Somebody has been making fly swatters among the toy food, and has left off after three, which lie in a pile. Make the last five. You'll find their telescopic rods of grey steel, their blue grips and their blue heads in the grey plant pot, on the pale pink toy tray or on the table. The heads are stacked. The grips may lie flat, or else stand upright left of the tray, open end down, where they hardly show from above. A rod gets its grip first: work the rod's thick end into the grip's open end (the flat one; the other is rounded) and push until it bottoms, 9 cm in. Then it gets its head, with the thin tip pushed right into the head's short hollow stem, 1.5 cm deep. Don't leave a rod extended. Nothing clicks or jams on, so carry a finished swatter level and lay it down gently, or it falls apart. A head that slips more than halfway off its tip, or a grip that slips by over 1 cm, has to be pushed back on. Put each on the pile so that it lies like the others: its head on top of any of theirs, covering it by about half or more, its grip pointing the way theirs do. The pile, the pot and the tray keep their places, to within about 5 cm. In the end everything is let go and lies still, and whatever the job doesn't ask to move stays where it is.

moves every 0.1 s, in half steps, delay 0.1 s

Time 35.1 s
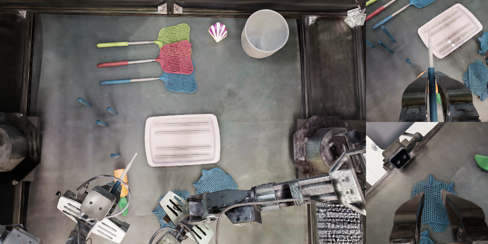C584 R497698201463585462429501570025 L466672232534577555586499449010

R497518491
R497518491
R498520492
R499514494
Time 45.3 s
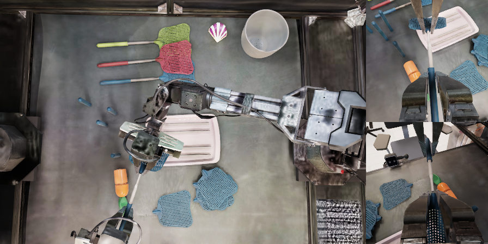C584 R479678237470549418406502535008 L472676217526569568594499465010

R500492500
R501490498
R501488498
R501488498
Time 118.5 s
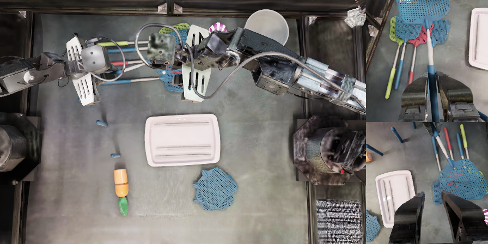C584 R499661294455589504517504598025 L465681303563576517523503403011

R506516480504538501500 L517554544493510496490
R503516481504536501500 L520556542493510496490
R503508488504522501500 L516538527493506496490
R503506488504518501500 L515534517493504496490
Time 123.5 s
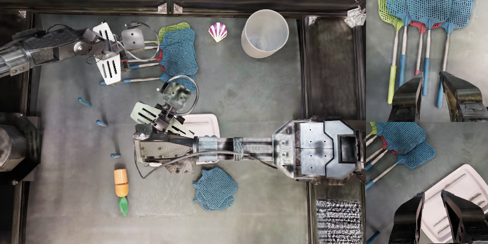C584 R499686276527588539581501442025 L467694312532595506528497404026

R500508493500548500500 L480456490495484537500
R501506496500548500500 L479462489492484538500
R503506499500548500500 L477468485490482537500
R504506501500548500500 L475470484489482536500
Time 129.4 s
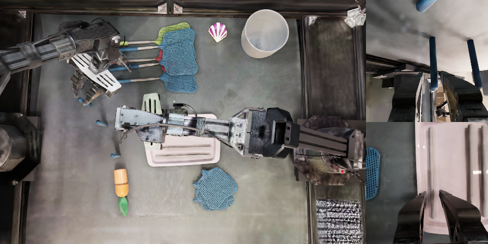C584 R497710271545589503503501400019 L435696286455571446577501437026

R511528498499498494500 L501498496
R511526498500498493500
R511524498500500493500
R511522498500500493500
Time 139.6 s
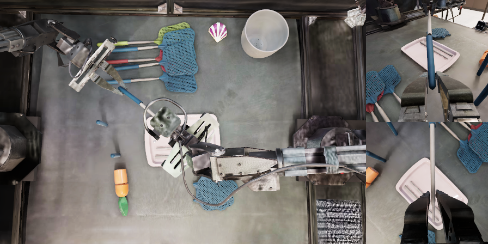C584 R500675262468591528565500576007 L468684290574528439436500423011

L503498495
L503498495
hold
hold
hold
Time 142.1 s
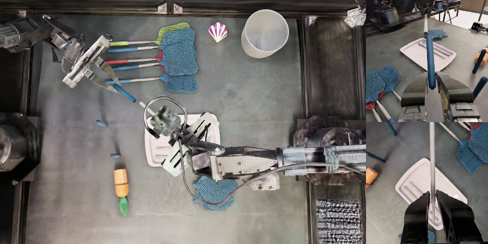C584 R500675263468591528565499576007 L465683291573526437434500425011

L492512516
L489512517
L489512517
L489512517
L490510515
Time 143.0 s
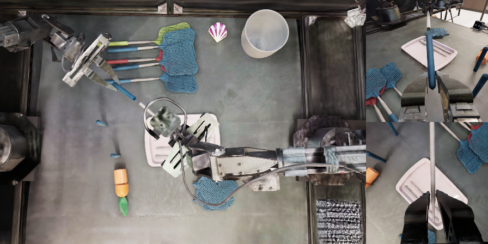C584 R500675262468591528565500576007 L464684292573527438435499424011

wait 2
L504498498
L508498495
L514498490
L518496483
L519496479
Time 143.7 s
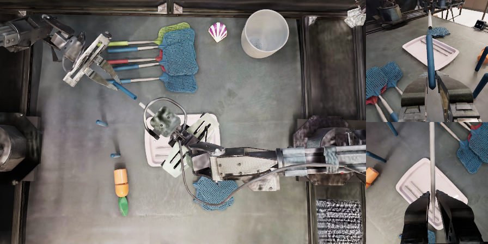C584 R500675262468591528565500576007 L466684293574527439436500423011

L516496479
L511496483
L506496487
L503496488
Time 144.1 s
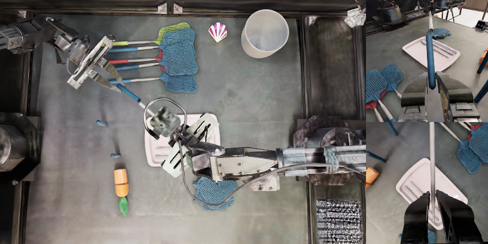C584 R500675262468591528565500576007 L467684291574527439436500423011

L503496488
L503494488
L503494488
L501494491
L502492494
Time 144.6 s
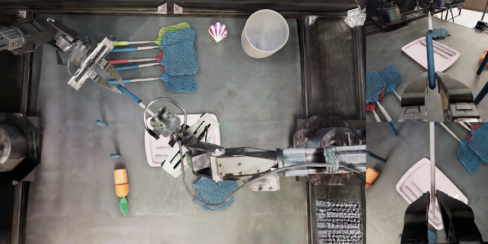C584 R500675262468590528565500576007 L468684290574527438436500423011

L502492497
L501492498
L501492498
L501490498
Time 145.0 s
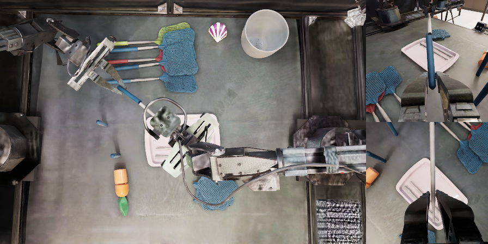C584 R500675262468590528565500576007 L468683290574527438436499423011

L501490498
L502492497
L504492498
L504492498
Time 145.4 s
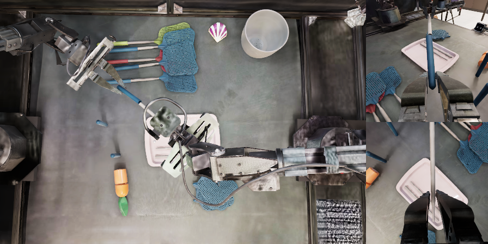C584 R500675262468590528565500576007 L468682290574528438436499423011

L506492494
L508492495
L506492494
L507492493
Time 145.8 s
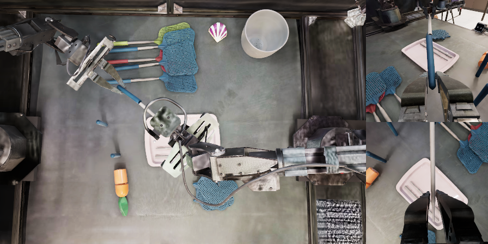C584 R500675262468591528565500576007 L468682290574528438436499423011

L507492493
L507494493
L506494494
L505494496
L505496496
L503498495
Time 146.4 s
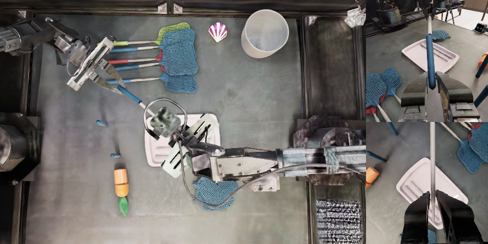C584 R500675262468591528565500576007 L468681290574528438436499423011

L502498497
hold
hold
L498502503
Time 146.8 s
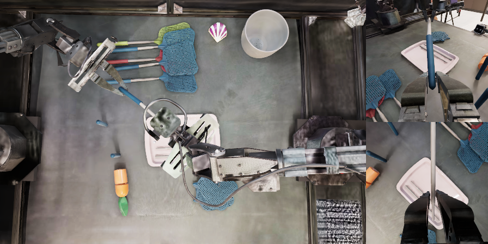C584 R500675262468591528565500576007 L469681289573527438436500424011

L498502503
L498502503
L498502503
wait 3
L498498503503500502490
L497498505506500506490
L497492508512502510490
L499490509517504514490
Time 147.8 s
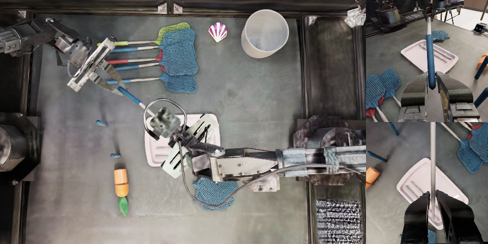C584 R500675262468590528565500576007 L469680289572531438435499424011

L499488509520506518490
L500486507520504518490
L500486507520504518490
L504486505521502519490
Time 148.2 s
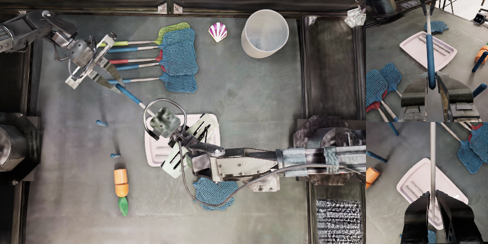C584 R500675262468590528565500576007 L468678290567544440434499425011

L502486504521502519490
L502484504521502519490
L504484505520502518490
L504486505520502518490
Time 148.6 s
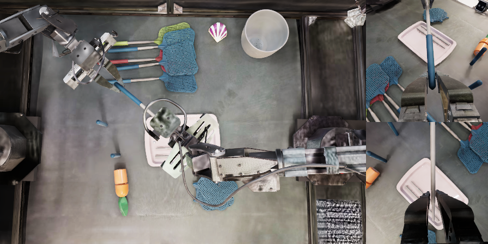C584 R500675262468590528565500576007 L468676290560558445434498425011

L507486504520500518490
L506486502520502518490
L508484503520502518490
L507486504518502516490
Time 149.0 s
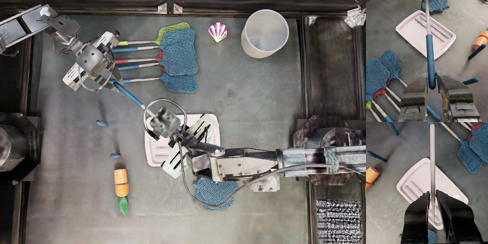C584 R500675262468590528565500576007 L468674289552570451434497425011

R494500506 L507488504516500513490
R491500511501500498494 L507490504513500509490
R480498520508502491494 L506492506509500504490
R473494523516504486494 L506494509507500500490
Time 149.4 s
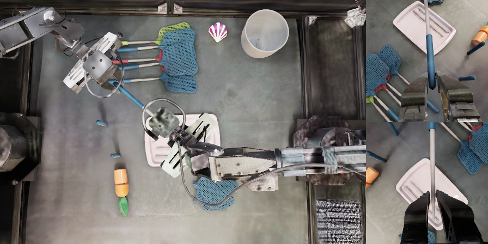C584 R499675263469591529564497576007 L468672289547576455433497425011

R474496526522506481494 L506494509
R474494521526504479494 L506492509
R475492517530504476495 L506494506
R475494517530504476495 L504494505
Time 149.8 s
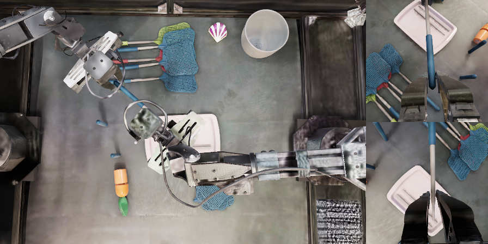C584 R495675268482588543565477573007 L468672290547577457434498425011

R476494515530504476495 L503496502
R477492514530504476494 L503496502
R478492512530504476494 L502496501
R476492511530504476494
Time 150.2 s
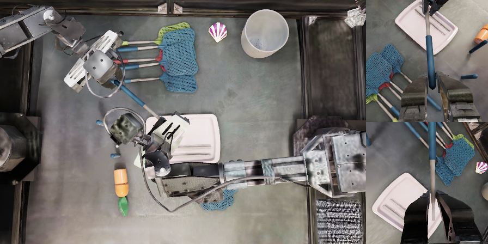C584 R491675271497581559561455565007 L469672290547577457434499425011

R476492511529504478494
R477490509527502480494
R478490507520502487494
R480490506512502493494
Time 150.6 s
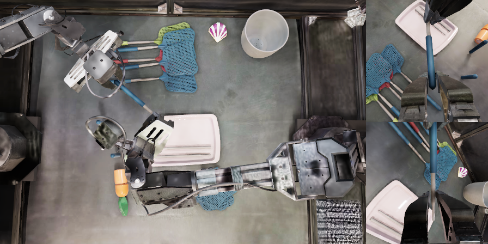C584 R487674275508570571555437555007 L469672290547577457434499425011

R484490502
R487490501
R491492499
R492492497
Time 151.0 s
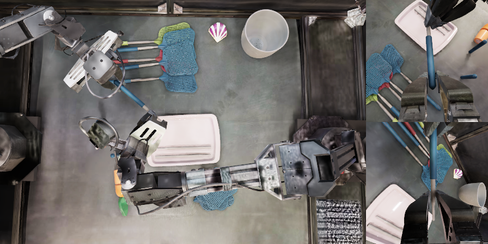C584 R485674275510568572554435553007 L468672290547577457433499426011

R494486498497498498494 L502500501494500494490
R495482497493498493494 L504498501490500489490
R493478496488498490494 L503498499485498486490
R493482493486498489495 L503504495483498486490
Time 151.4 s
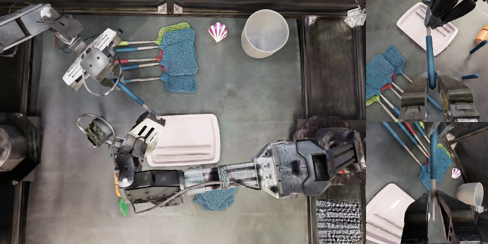C584 R485672276514570570551434555007 L468671291551574455433501426011

R494488494490498493495 L503506492487498491490
R495494492 L503508492491498496490
R494498491 L503508492493498500514
R494498494 L503506492493500500509
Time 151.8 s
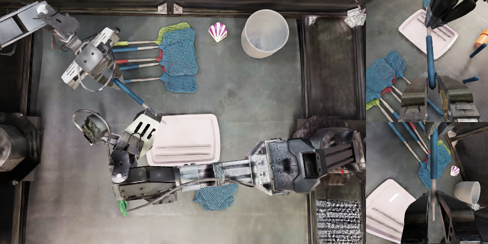C584 R485671276517572568548434558007 L469670291554570453433501426013

R495498492 L502508494493500500506
R497492493 L496512495
R498494496 L497512498
R498494496 L498512496
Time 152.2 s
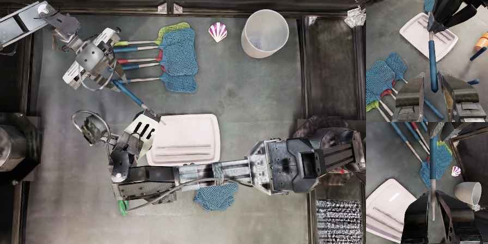C584 R485671276516572567547434559007 L470670290555568452434500425020

R498494496 L503510492501500506500
R498494496 L510506488504500505500
R499496497 L524504475506500509500
R499496497 L528500471510500511500
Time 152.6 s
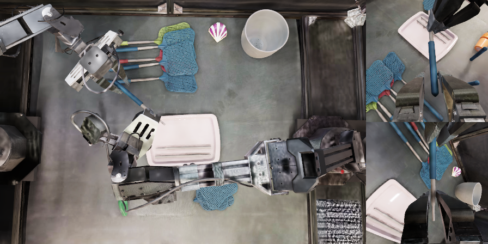C584 R484671275515572567548435559007 L471672288552570452434498425020

R502496497 L526496479509502508500
L524492485509502504500
R502496501 L521492490509500504500
L521494490508500505500
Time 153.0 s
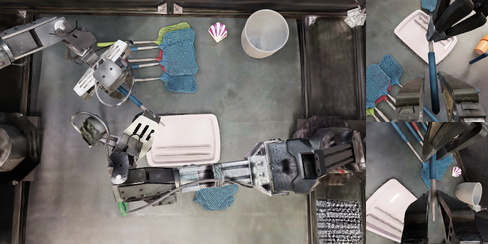C584 R484671275515572567548435559007 L475672284549575455433498425020

L520492491507500504500
R502498504 L516494494505500503500
R501498503 L515494495506500502500
L516494494506500502500
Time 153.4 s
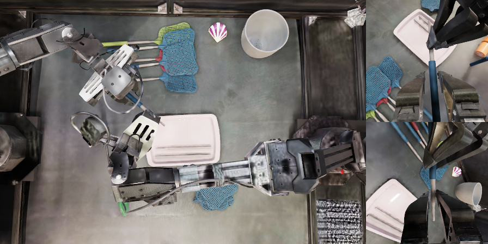C584 R484671275515572567548435559007 L477672282546577456433498426020

L517494492505500503500
L512494496
L509494501
L506494506
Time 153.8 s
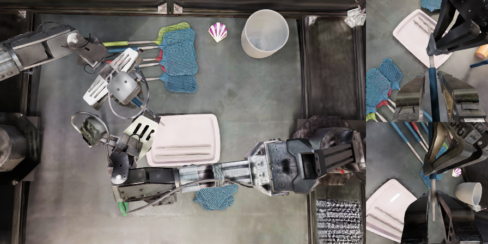C584 R484671275515572567548435559007 L479672280545578457433498426020

L504494505
L504494505503498499480
L504492505504498498480
L504494505504500498490
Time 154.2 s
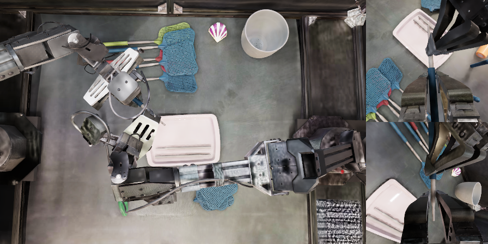C584 R485671275516572567548435559007 L479672280545579458433498426011

L504494505503500499490
L502496504501500498490
L503496502
R498500496 L503496502
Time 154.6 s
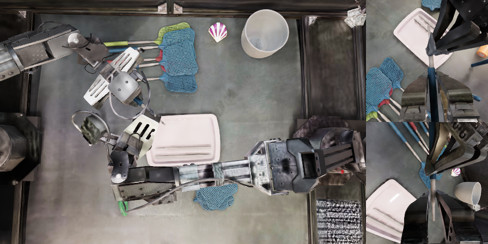C584 R485671275516572567548435558007 L479672280545579458433499426011

L503496499
L503496499
R499500497 L503496499
R499500497 L503496499
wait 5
R498500499500500500520
R498500499500500500520
R501502498500500500515
L494504498
R505500503 L494504498
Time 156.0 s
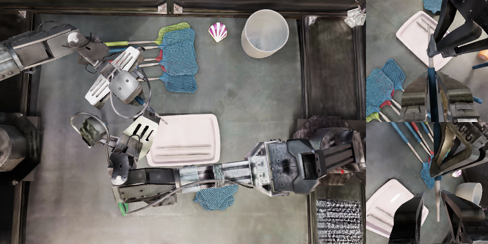C584 R484671275514572567548435559026 L481671281546578458434500425011

R505500503 L494504501
R505500503 L496502499
R502490497 L496502499
R498478489 L497502501
R497460467498500503500 L491504499500506500490
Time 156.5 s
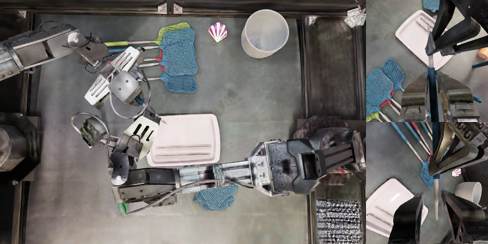C584 R485668274515573567549435559026 L480671281546579458433500426011

R499460450497500505500 L487508498500512500490
R516486434493500510500 L487514487500524500490
R531508427490502515500 L487520475497532501490
R525506450491500513500 L493520478496524502490
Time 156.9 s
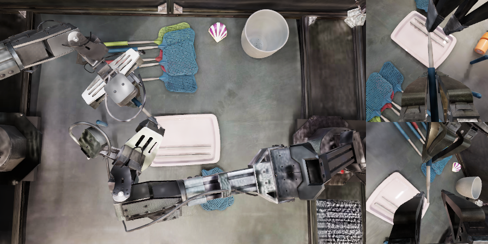C584 R487664265512576564554441560026 L478672279541578453424501435011

R534514455491500513500 L502518475496522502490
R544530457490502515500 L506518468497526501490
R548532452489502517500 L509518461497530501490
R551538447488502518500 L510518459497528501490
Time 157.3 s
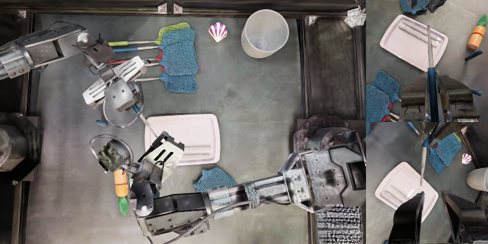C584 R494666257504580560561450562026 L478675274533578447415500447011

R553546448488502518500 L511516462497528501490
R554548449488502518500 L511516462499528502490
R538536467492502512500 L507512474499520502490
R536538466492502512500 L507510478499514502490
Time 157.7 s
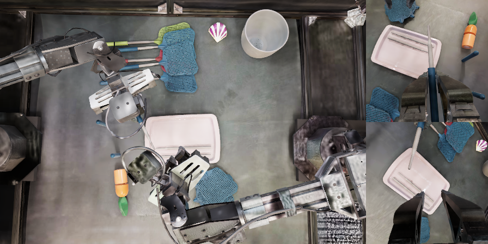C584 R503672249495584554568463564026 L479677269525578442408500460011

R545548465491504513500 L506510483499512502490
R553554456491504518500 L505510482497514501490
R536542466493500510500 L504508483497512501490
R535544468495500511500 L502506489499506502490
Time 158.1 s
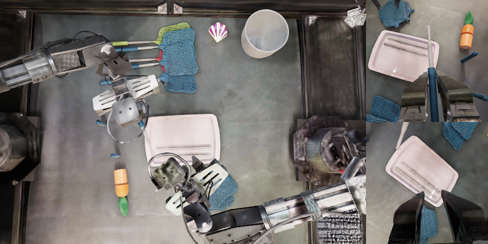C584 R511678243487586550573474563026 L480677267522577440406500466011

R542552468493504515500 L503504492
R551562462494504517500 L503504492
R536546471496500509500 L502506494
R530550476499500509500 L502506494
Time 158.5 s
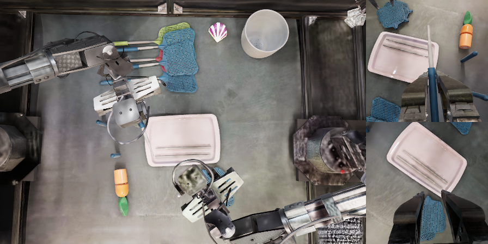C584 R518684237480587546577486562026 L480678267521577440406500467011

R528552482498504511500 L502504494
R531556482498502511500 L501500496
R526548481497500508500
R523542486499500504500
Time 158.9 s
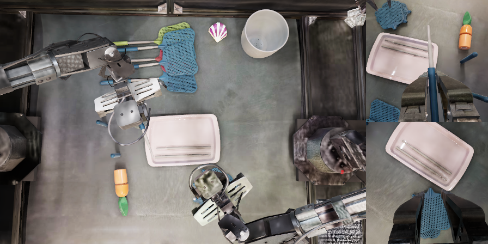C584 R522691234473586544580495560026 L480678266520577440405500468011

R515532491
R512530496503500499500
R511532498502500501500
R511532498
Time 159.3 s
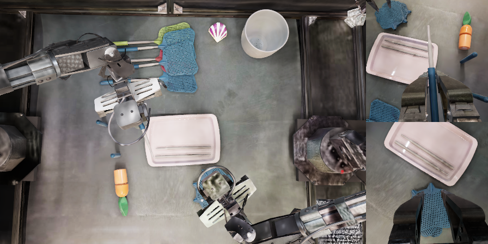C584 R524694232470585543581499559026 L480678266520577440405500468011

R511532498503500499500
R511532498503500499500
R511532498503500499500
R510530499
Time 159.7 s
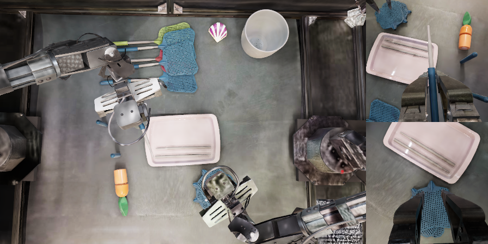C584 R525696231468585542582502558026 L480678266520577440405500468011

R509526501505498496500
R508524503506498494500
R506522502504498493500
R507524504504500493500
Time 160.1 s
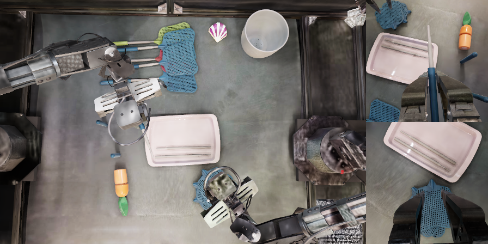C584 R525696231467585542581503558026 L480678266520577440405500468011

R505522503504500493500
R507518504504500493500
R503512502
R504508501
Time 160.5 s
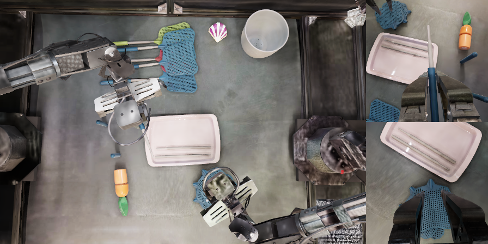C584 R526698231469585543581501558026 L480678266520577440405499468011

R503504499
hold
hold
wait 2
R494506506499498502490
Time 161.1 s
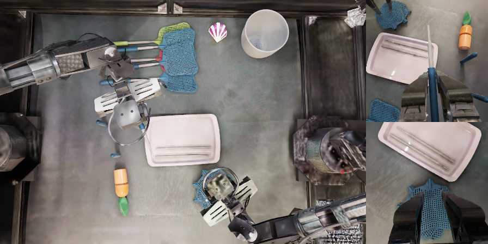C584 R526699231469585543581500558026 L480678266520577440405499468011

R488512511500496500490
R479526525500494500494
R472536536500492500500
R474534536499494502500
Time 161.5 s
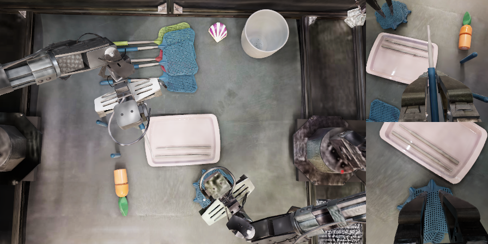C584 R524703233467585542578500562017 L480678266520577440405499468011

R481530529500496500500
R489518517
R495508511
R498504511
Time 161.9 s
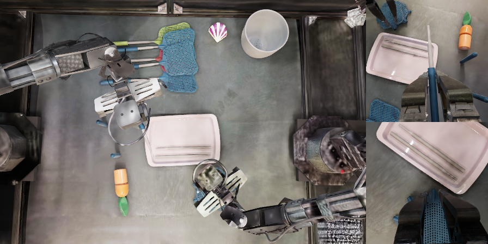C584 R522707235467585541577499564017 L480678266520577440405499468011

R498506511
R498510511
R499514509
R496514509
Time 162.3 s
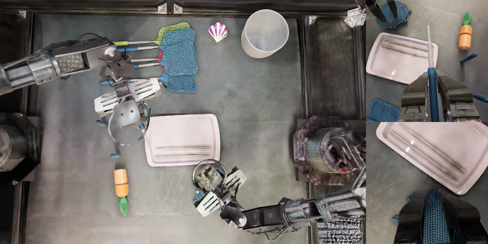C584 R522708235467585541576499564017 L480678266520577440405499468011

R498516511
R499514509
R498510511
R498504511
